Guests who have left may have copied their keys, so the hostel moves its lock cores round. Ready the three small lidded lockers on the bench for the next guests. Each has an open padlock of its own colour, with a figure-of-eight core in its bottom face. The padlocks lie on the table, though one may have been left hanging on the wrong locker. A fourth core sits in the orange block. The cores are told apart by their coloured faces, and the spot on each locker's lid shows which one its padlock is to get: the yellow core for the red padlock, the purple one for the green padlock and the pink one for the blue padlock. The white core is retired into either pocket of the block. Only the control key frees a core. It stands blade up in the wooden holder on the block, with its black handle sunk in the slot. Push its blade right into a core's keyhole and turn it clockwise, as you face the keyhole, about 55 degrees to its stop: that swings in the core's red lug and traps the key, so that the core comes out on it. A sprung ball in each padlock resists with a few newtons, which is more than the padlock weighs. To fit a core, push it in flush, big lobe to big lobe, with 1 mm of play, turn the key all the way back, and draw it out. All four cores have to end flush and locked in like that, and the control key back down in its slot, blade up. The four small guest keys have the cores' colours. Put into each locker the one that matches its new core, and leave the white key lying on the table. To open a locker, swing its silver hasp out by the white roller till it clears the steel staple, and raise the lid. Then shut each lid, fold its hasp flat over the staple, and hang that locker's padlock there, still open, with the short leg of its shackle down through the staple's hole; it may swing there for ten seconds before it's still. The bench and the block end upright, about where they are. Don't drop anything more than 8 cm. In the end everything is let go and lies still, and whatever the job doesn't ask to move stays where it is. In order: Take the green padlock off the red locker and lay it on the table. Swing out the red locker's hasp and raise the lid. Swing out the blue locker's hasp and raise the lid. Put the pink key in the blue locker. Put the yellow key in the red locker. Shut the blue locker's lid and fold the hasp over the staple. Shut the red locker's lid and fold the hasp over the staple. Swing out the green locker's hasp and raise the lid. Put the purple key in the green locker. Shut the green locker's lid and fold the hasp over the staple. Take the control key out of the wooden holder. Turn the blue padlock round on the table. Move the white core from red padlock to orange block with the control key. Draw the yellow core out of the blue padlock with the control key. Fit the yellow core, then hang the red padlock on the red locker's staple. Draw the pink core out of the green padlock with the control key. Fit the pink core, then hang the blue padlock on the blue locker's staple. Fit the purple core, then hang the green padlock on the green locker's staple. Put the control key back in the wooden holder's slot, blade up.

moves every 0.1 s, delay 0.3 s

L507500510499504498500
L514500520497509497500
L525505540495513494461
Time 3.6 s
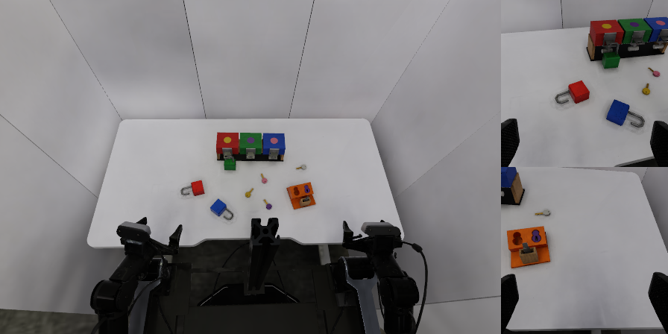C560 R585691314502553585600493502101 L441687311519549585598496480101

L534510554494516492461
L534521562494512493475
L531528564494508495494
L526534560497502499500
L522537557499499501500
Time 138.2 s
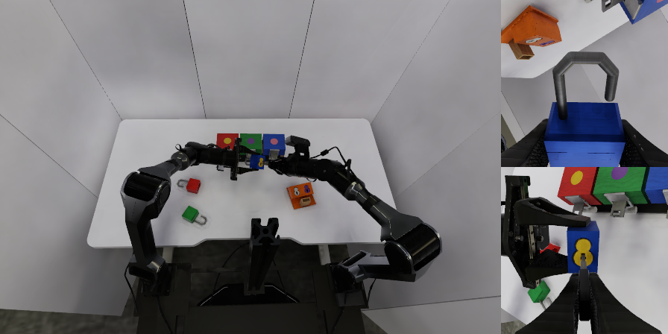C560 R519692364439564546578557525007 L509703373594533507511449585048

R501502499
hold
hold
hold
hold
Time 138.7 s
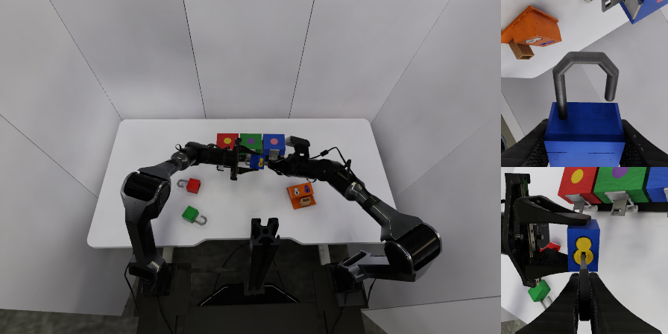C560 R519692364439565545578557525007 L509703373594533507511449585048

R497503502
R494506504
R492508506500500501494
R490508508
R490509507
R490509507
R493506505
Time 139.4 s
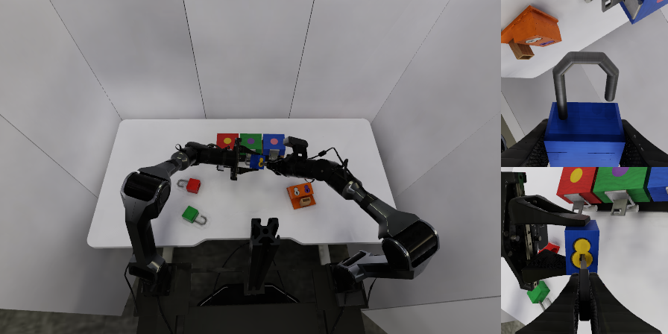C560 R518694365438565545578557524007 L509703373594533507511449585048

R496503503
R498501502
R499501501
hold
hold
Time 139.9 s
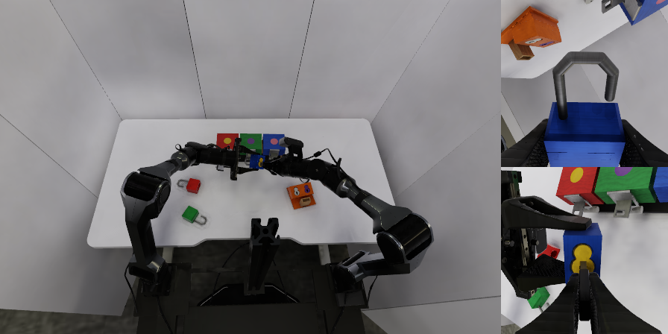C560 R515697366438564545578558524007 L509703373594533507511449585048

hold
R500500501496504503494
R501500502492508506494
R501500502484517513494
R501500501477523519494
R501501500471529523494
R501501500467532526494
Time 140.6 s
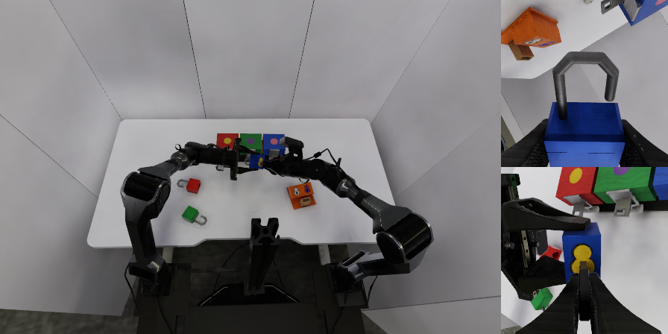C560 R515697367438564546577561518007 L509704373594533508511449586048

R502501500467532525494
R502501499469530524494
R502501499476523518494
R502501499482517514494
R502501499489510508494
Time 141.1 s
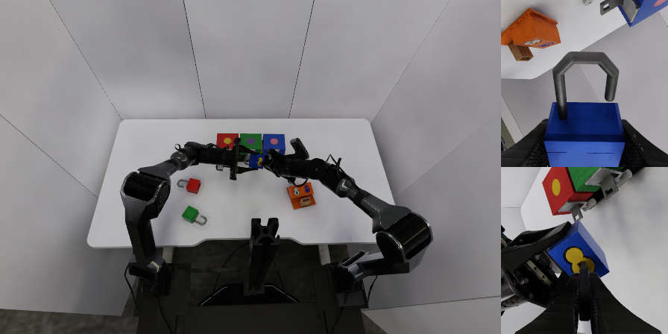C560 R515697367437563546551578464007 L509704374594533508511449586048

R502502499494505504494
R503501499499500499494
R503501499503496496494
R503501498506493494494
R503500498508492493494
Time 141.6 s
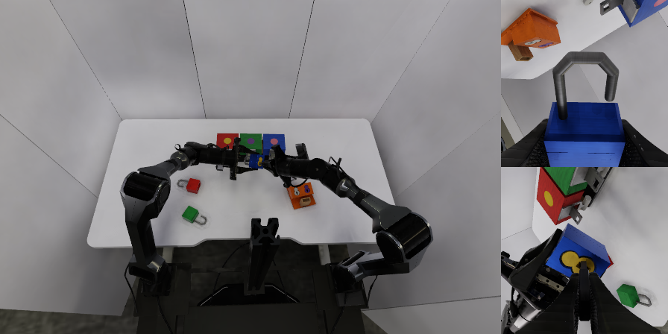C560 R515697367437563546532575442007 L509704374594533508511449586048

R506495495506494495494
R508489492504497497494
R509483491503500499494
R508478490503501500494
R509478488502502499494 L499501501
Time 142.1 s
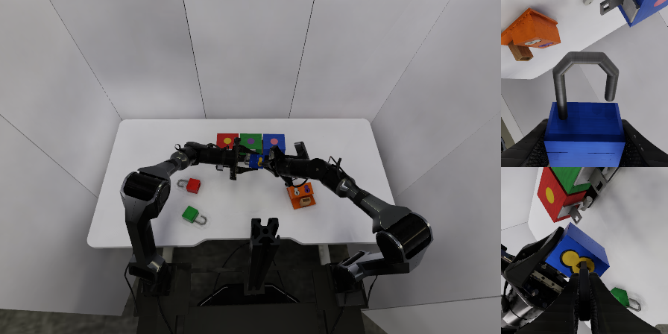C560 R515696367437563546540577450007 L509704374594533508511449586048

R510479487502503498494 L497504503
R511476488502503498494 L496506504
R510473489503503499494 L494507507500497502490
R507478492503502500494 L495507506499497502490
R504484495 L499505501
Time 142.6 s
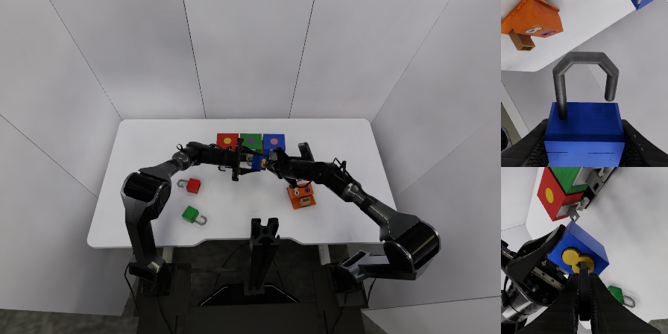C560 R518693363441565548542576449007 L511701371595531505513449585048

R502487498 L502503496
R501488499 L503502495
R501487499503500502494 L503501495
R501487499503500502494 L503500496
R501489499 L503499496
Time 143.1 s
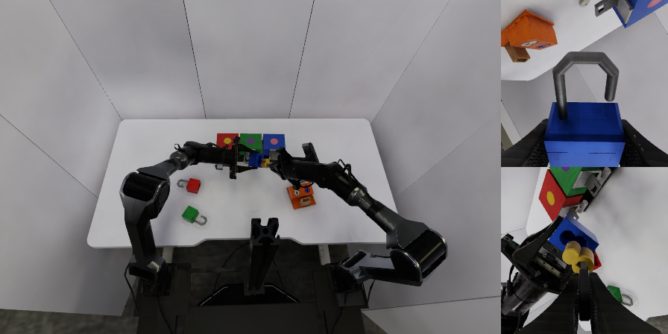C560 R520690361443566549542575449007 L508703375594533509510449585048

R501493500 L502499497
R500497500
hold
hold
hold
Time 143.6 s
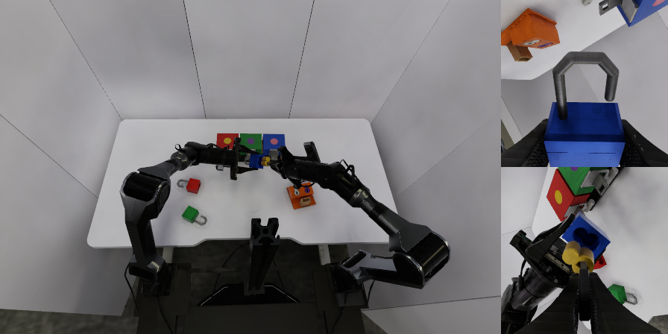C560 R520687361442564551541577451007 L509703374594533508510449585048

R505496497 L494508494499503505490
R510492494 L488517488498505511490
R512489492 L473535478496508523490
R512490492 L460548471495509532490
R508494495 L451557466496510541490
R504498498 L445561467497509546490
R502500500 L443562468500510547490
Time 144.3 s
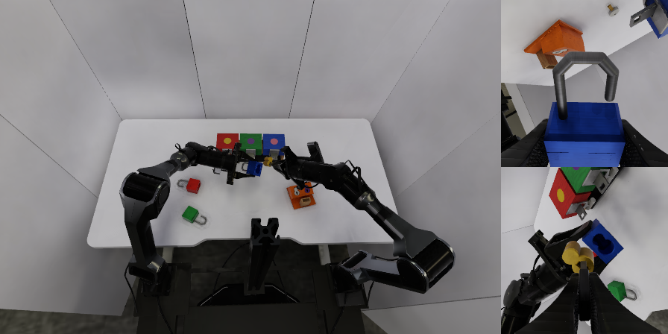C560 R523684359441563551541577451007 L506710367589546499524455586048

R502501501 L444561466502513547490
R502501501 L452552473502515538490
L460544481502514529490
L475534494502509516490
L487529501503504508490
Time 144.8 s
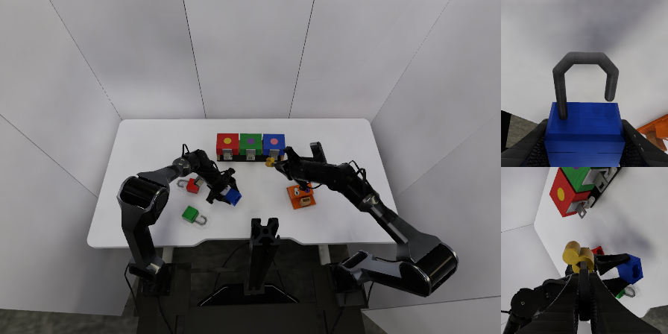C560 R524682357441563550541577451007 L487732352550585482556485582048

L494525506503501503490
L497523507504500502490
L498516507504500501490
L498509506503500500490
L499505505
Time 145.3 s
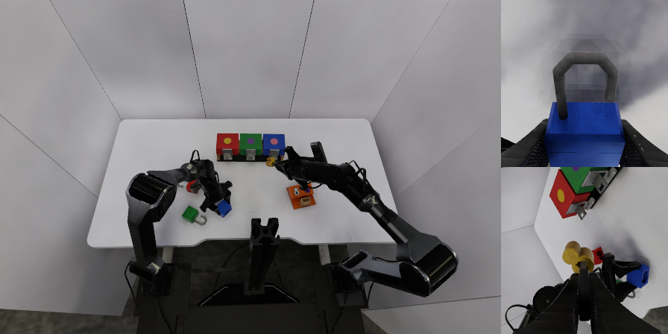C560 R524682358441563551541577451007 L477746345525594475567501574048

L499504505
L499503505
L499503505
L499503505502500500517
L499502503501500500517
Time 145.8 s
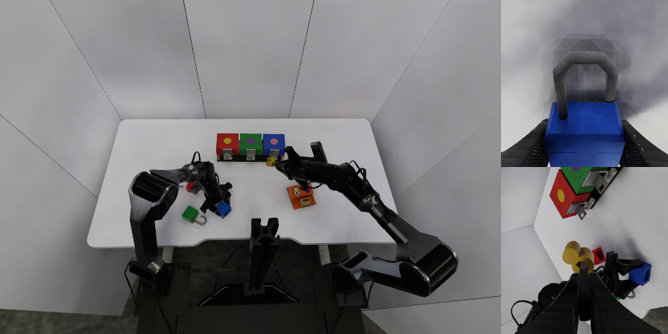C560 R524682358441563551541577451007 L477748346525594476568501574048

L499501502501500500514
hold
hold
hold
hold
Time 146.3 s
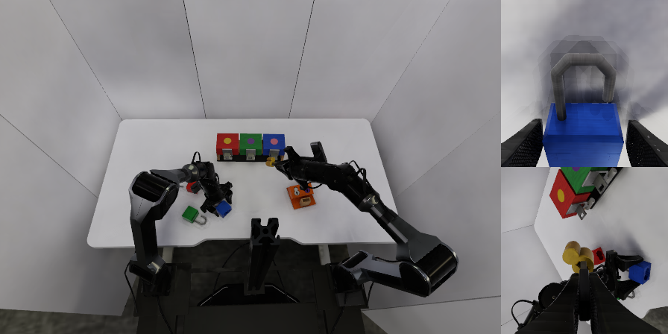C560 R524682358441563551541577451007 L477749347525594478568499573063

L498489501
L496478502
L487469510499493501500
L478465519499487502500
L457470532499473502500
L441476541499462502500
L431475547500465501500
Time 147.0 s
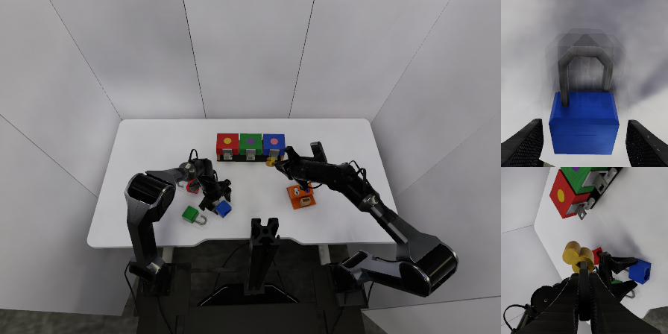C560 R524682358441563551541577451007 L475743348526594478565499576063

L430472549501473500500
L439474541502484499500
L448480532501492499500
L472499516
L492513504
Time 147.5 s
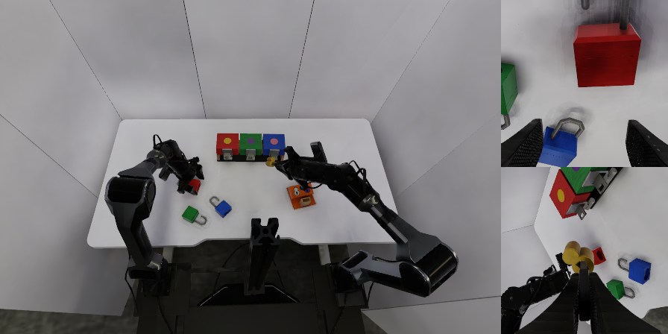C560 R524682358441563551541577451007 L450734366532594492527499596063

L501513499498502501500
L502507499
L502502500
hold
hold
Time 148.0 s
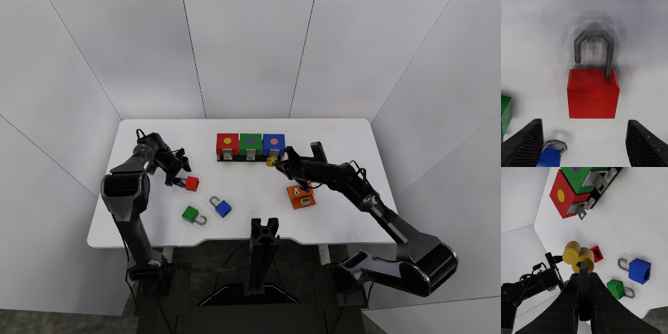C560 R524682358441563551541577451007 L441734372533594493521500598063

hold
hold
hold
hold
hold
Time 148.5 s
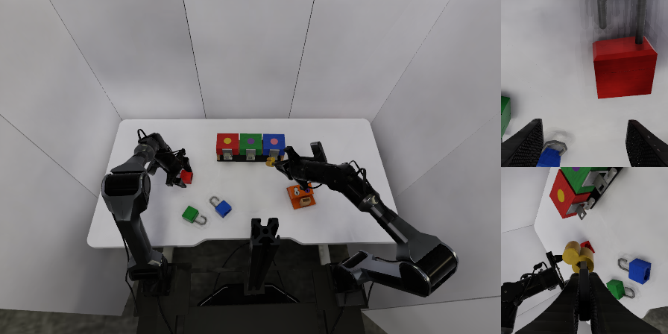C560 R524682358441563551541577451007 L441735371533594493522500598063

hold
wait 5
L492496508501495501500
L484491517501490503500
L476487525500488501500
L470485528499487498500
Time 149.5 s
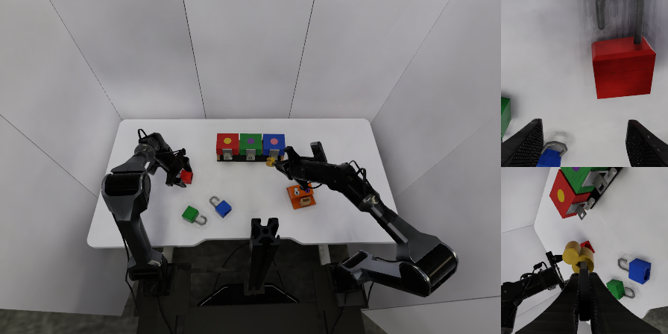C560 R524682358441563551541577451007 L441735372533594493522499598063

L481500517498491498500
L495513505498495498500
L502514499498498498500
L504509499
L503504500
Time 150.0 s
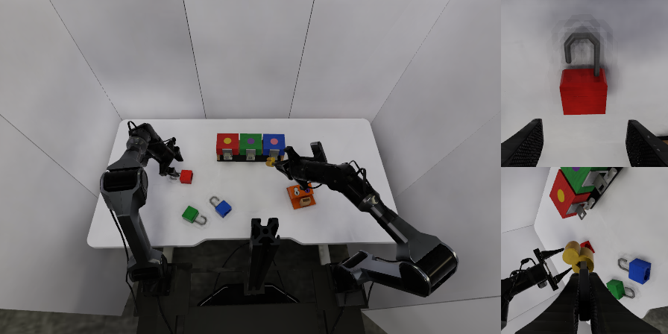C560 R524682358441563551541577451007 L433732381532595498510499599063

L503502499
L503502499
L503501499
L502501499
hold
